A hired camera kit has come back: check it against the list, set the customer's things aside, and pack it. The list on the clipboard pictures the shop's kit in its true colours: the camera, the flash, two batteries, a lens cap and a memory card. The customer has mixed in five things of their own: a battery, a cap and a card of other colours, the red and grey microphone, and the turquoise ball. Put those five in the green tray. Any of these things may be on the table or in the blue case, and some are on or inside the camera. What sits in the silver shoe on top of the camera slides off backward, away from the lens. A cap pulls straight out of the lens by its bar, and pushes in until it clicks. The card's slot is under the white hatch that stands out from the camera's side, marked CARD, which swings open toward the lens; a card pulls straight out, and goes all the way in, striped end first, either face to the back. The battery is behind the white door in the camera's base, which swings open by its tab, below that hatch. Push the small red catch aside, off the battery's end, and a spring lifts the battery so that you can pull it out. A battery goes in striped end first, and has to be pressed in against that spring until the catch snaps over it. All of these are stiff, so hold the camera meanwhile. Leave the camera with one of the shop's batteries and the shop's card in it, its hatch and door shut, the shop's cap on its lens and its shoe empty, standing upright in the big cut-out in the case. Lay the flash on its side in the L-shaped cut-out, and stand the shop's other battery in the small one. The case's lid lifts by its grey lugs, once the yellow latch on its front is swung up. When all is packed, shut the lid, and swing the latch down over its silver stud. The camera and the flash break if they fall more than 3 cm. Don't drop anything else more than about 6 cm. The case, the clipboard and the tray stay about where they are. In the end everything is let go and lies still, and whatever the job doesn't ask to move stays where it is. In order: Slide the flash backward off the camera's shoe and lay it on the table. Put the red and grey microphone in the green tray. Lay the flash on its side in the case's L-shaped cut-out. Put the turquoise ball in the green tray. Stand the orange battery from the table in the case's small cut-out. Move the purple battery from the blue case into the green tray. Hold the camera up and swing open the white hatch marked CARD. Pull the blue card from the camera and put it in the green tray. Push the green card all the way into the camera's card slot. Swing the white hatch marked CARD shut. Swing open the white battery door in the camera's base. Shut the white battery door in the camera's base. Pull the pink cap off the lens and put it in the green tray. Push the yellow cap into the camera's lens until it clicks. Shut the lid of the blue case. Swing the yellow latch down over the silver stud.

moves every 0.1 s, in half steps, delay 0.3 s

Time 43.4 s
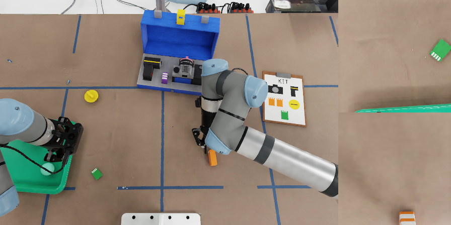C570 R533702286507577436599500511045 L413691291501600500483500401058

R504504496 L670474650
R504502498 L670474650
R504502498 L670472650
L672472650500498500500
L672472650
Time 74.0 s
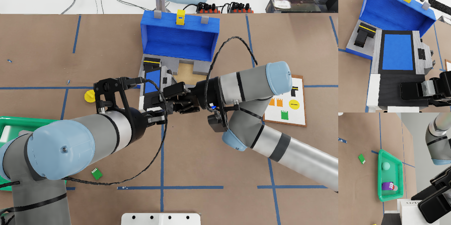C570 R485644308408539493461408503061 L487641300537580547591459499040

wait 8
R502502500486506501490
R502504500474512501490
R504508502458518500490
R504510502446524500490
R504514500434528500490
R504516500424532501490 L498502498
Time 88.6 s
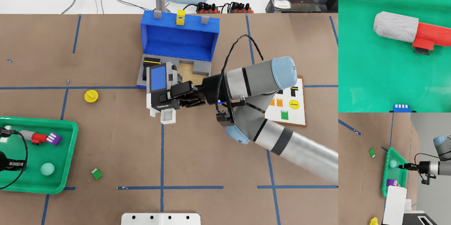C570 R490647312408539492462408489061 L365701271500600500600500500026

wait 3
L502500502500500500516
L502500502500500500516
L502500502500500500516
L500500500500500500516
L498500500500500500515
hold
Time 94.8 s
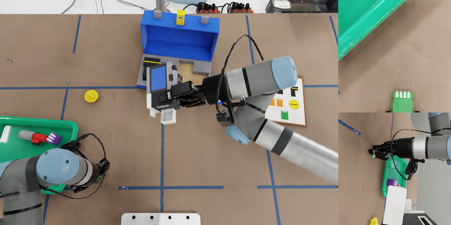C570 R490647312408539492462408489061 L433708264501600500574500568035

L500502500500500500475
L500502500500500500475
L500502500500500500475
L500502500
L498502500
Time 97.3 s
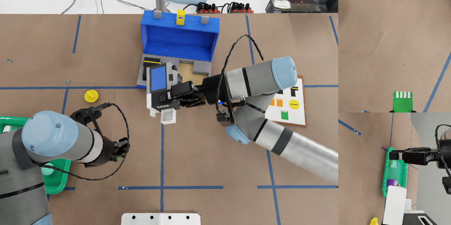C570 R490647312408539492462408489061 L462667279521598505591478535025

L631362571521544475490
L623398569519538479490
L596450556513526485490
L574492547510518490490
L547508532506510494490
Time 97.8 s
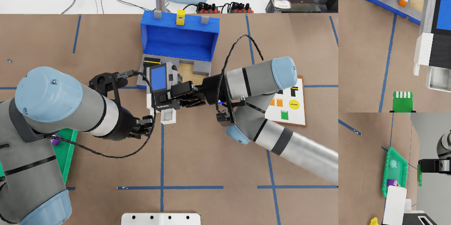C570 R490647312408539492462408489061 L481645289535593508593464511025

L527512521504506496490
L514508511
L506504506
L504500504
hold
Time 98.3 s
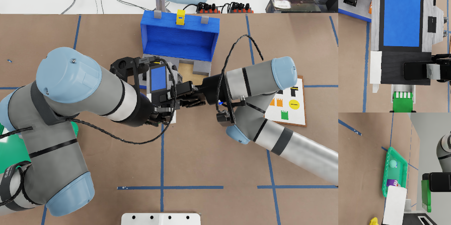C570 R490647312408539492462408489061 L491643295541591508591459500025

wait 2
L500496508
L501496516500498500490
L499496522
L499496524
L499496526
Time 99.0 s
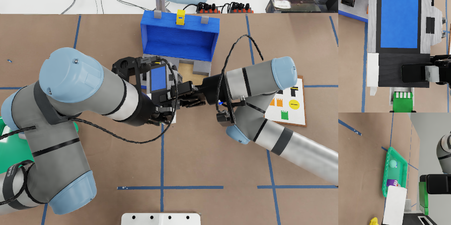C570 R490647312408539492462408489061 L492643296541591509591459500025

L499496528
L497496532
L497496534
L497496528
L499496520
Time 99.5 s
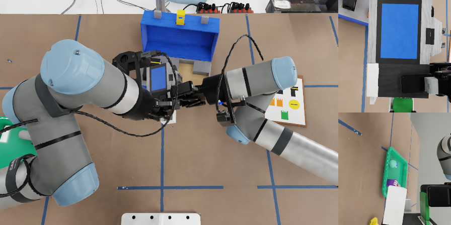C570 R490647312408539492462408489061 L491643300541591509591459501025

L500496512
L500498506
hold
hold
hold
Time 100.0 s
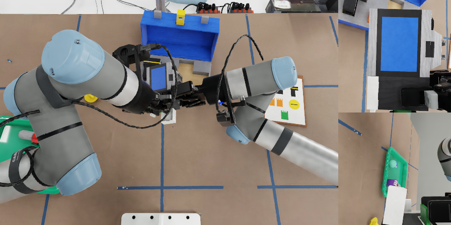C570 R490647312408539492462408489061 L491642303541591509591459501025

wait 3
L500498502500500500515
L500498502500500500515
L500498502500500500515
L500498502500500500515
L500498502500500500514
hold
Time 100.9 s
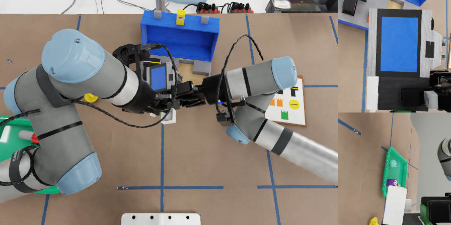C570 R490647312408539492462408489061 L491642303541591509591459501026

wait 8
R500492500484502501490 L495474486492500500500
R502486502470504501490 L489448474484500503500
R502476504446508502490 L489426474484494505500
R504466508428512503490 L491412478486488507500
R504458508410516503490 L496406490486484511500
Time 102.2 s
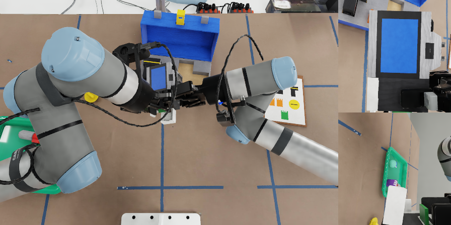C570 R490647312408539492462408491061 L491641303541591508591459501040

R504450510398518504490 L498402502484482513500
R504446510386518504490 L502404512481482517500
R504442510380518504490 L507406520477484519500
R504440510378518505490 L513414520477486521500
R504438510378518505490 L517422519477490523500
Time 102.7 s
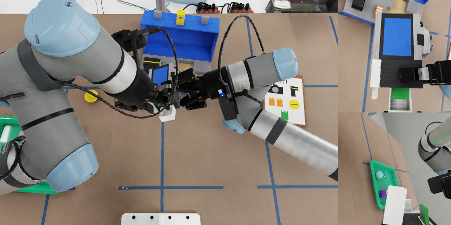C570 R490641312407532484464411528061 L490629301536593502593464509040

R504440512382518504490 L518428511485492525500
R504442512388518504490 L520430503491494524500
R504450512402516504490 L516436499495496522500
R504456510414514503490 L514440495497498520500
R502468508440510502490 L510454498499498514500
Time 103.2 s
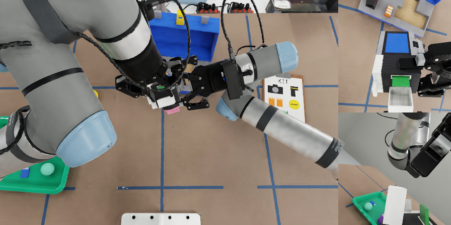C570 R491633313404517478472445578061 L492617303526596494595476519040

R502480506462506501490 L506468498500498510500
R500488504480504501490 L502482500
R500494502490502500490 L500490502
L500496502
hold
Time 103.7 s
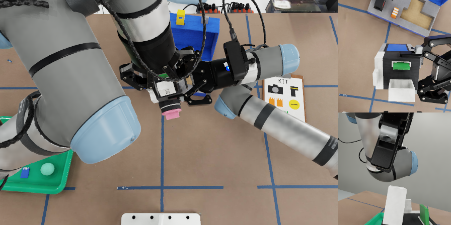C570 R491627315402507479478480595061 L494609303517598492597485521040

hold
hold
hold
hold
L500500498500502500460
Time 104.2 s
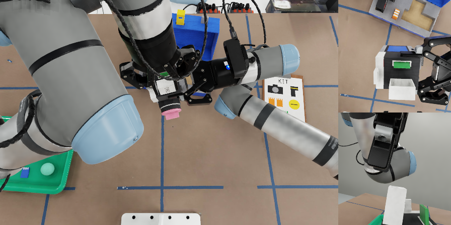C570 R491626315402506480479483596061 L494609303516599493597486521040

L500500498500502500460
L500500498500500500460
hold
L500500500500500500471
L500500498500500500486
hold
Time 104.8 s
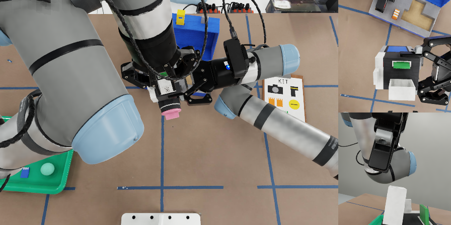C570 R491626315402506480479483596061 L494609303516599493597486521022

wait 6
L504518500
L506536500
L504544508
L501548518498500500500
L495532530
L491516538
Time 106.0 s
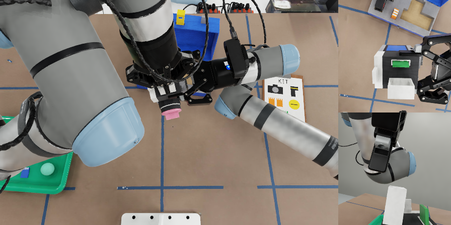C570 R491626315402506480479483596061 L495610302516598493597486521000

L488506548
L484500555
L484506557
L486510557
L488514550
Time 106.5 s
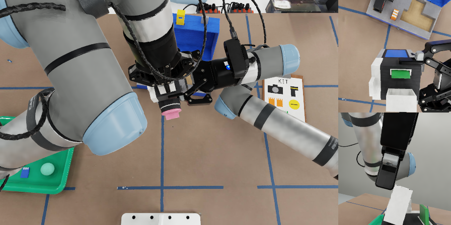C570 R491626315402506480479483596061 L494614306516598492597486520000

L492520544
L491518532
L493514522
L495510514
L494506508
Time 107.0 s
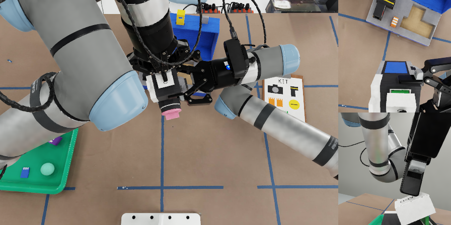C570 R491626315402506480479483596061 L493615313516598492597486520000

L496504506
L496504504
L496502504
L496502502
L496502502
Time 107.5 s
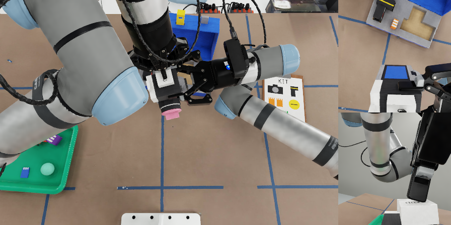C570 R491626315402506480479483596061 L493616315516598492597486520000

L496502502
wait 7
L494480498502500500530
L488462498504498500530
L457458478524496505530
L432458458542494508530
L428466453548492508519
L428480453546494508505
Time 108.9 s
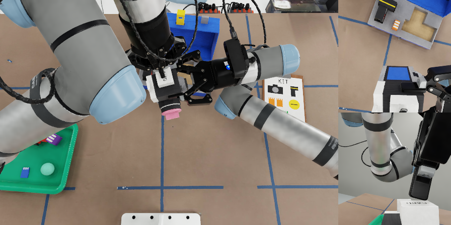C570 R491626315402506480479483596061 L491615316516599493597486521006

L449486466532494507500
L467492477520496503500
L483496487510498502500
L494498492
L498500494
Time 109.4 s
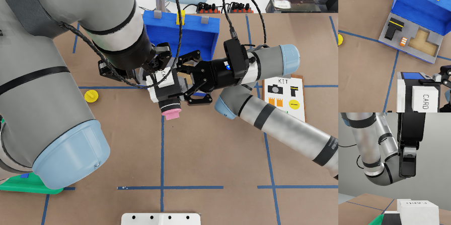C570 R491626315402506480479483596061 L482610310511598514597486521030

hold
hold
hold
hold
L504524502
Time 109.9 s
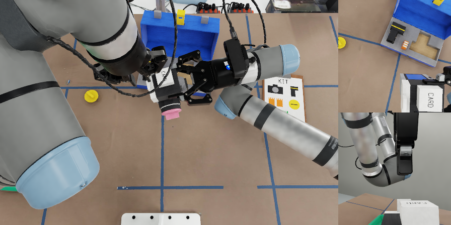C570 R491626315402506480479483596061 L480610309511598518597486521030

L506548508
L508568512
L511580516
L500568510502500498500
L490554506504502494500
L478538501505504482500
L470526497507504472500
L464524495510506458500
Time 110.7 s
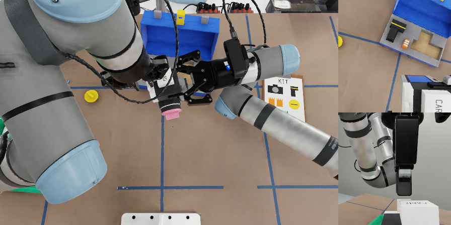C570 R491626315402506480479483596061 L481619310511598518597485521030

L456526496512508448500
L454532496514510439500
L454536496516510435500
L458542498516510435500
L462546499516510433500
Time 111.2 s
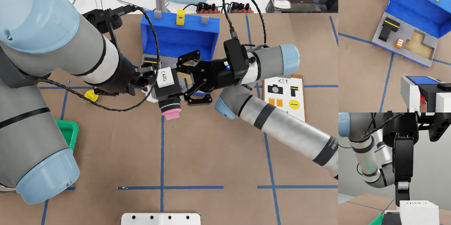C570 R491626315402506480479483596061 L477624310527594521593469518030

L470550501516510433500
L476556503516510433500
L484560505516510435500
L492562506516510435500
L498560508516510437500
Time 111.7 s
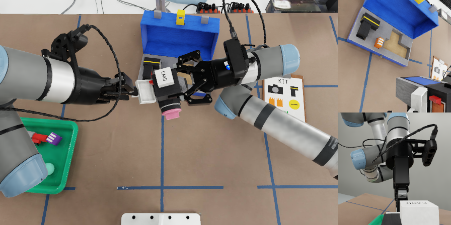C570 R491626315402506480479483596061 L472631310558577526578438509030

L504556508514510441500
L504542506510508456500
L502528504507506470500
L500516502503502484500
L500508502502502492500
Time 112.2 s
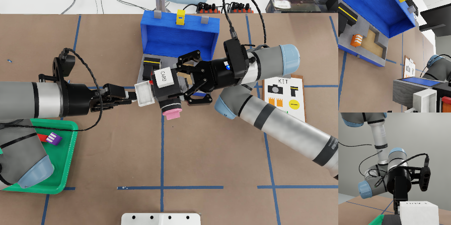C570 R491626315402506480479483596061 L471639311581552528554416500030

hold
hold
hold
hold
hold
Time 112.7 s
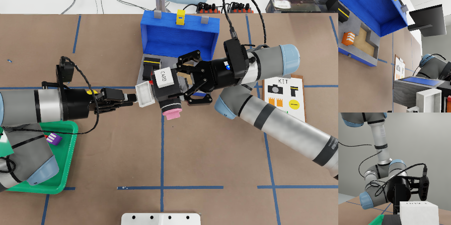C570 R491626315402506480479483596061 L471642312586543527546411497030

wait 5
L478486493
L457472484502500500500
L455474486532508503500
L462484487564518506500
L480496495594526508500
L496510498614534510500
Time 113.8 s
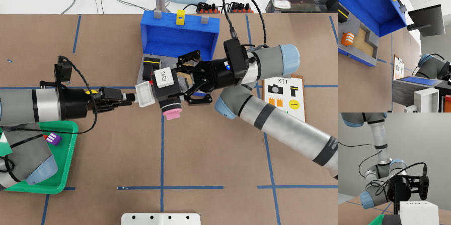C570 R491626315402506480479483596061 L470641311586543527545411496030

L504518502625536511500
L510524504629538513500
L514524503633538513500
L516524503633538513500
L516524503633538513500
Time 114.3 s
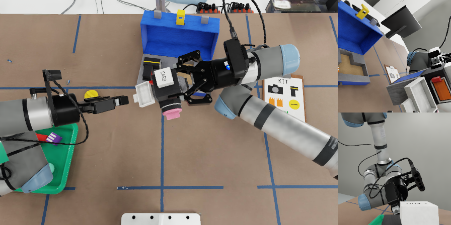C570 R491626315402506480479483596061 L466640311589532533545426451030

L516526503633538511500
L514522503616534510500
L512520502600528508500
L508514502568520505500
L504508502544512504500
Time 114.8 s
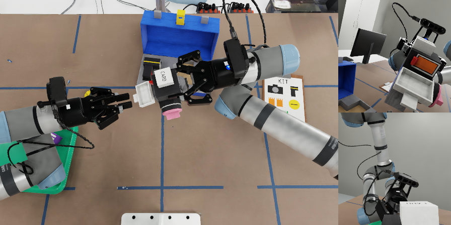C570 R491626315402506480479483596061 L469644312594515530533479408030

L502504500524506501500
L500502500512504502500
hold
hold
hold
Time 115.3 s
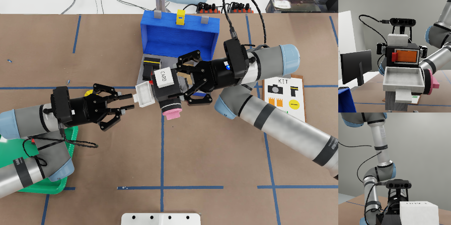C570 R491626315402506480479483596061 L470646312596508525524514404030

hold
hold
hold
L500500500500500500470
L500500500500500500470
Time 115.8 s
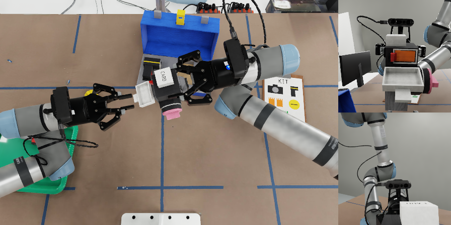C570 R491626315402506480479483596061 L470646312597508524523516404030

L500500500500500500470
hold
L500500500500500500481
L500500500500500500495
hold
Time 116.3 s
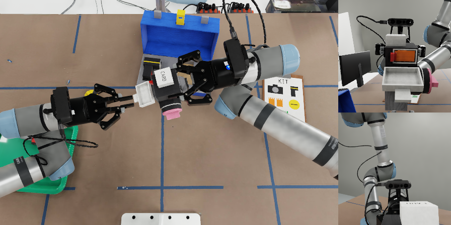C570 R491626315402506480479483596061 L470646312597508524523516404013

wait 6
L520502503
L540502509498498498500
L538490505498498502500
L530476501496498506500
L512458492495496516500
L497442486493496522500
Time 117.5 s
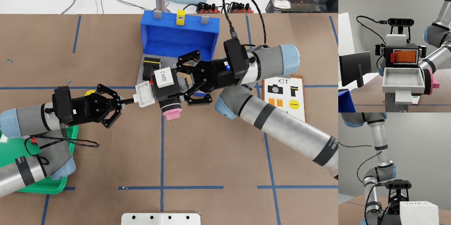C570 R491626315402506480479483596061 L472645313597508524523516404000

L491430486493494530500
L491422484491494534500
L504420488491494538500
L514420489490494542500
L528428495490494542500
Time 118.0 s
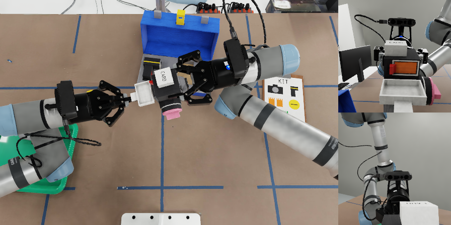C570 R491626315402506480479483596061 L474639312595517526523515404000

L538436499490494542500
L540450501491494536500
L542460502493494530500
L530474501495496522500
L520484501497498514500
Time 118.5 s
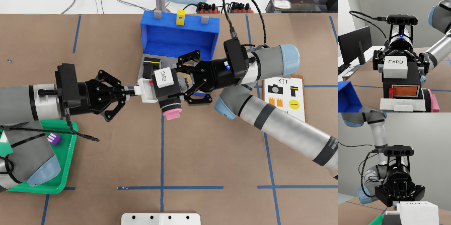C570 R491626315402506480479483596061 L477629311588538527523515404000

L512490500498498508500
L506494500
L504496500
hold
hold
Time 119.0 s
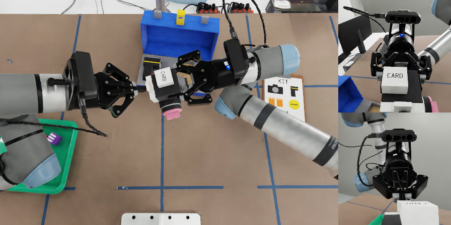C570 R491626315402506480479483596061 L481625311583548528524515404000

hold
hold
hold
hold
hold
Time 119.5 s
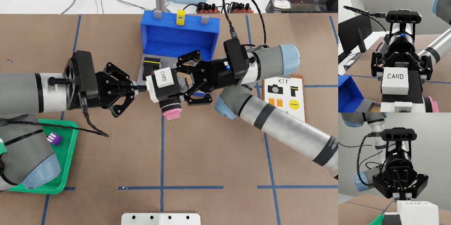C570 R491626315402506480479483596061 L481625311582549528524515404000

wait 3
R500504498488504500490 L484486493500502500530
R500506494474508499490 L465476485500502500530
R500512490456516500490 L465462467497508520530
R499516486440520498490 L468458455494512542530
R499520484426526497490 L484456445490518562519
R499522482414530497490 L500454438489524576505
R499524480404534498490 L510454434487528581500
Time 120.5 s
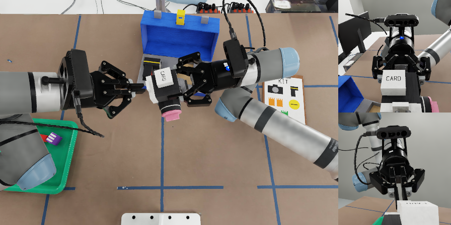C570 R491627314402505482482491598061 L479622310582551527522516404018

R501526480396536496490 L513454431485530583500
R501528478390538496490 L513454431481532585500
R501530478388540496490 L515452429479534587500
R501530480386540496490 L514454433479532581500
R501530480386542496490 L514454435479530575500
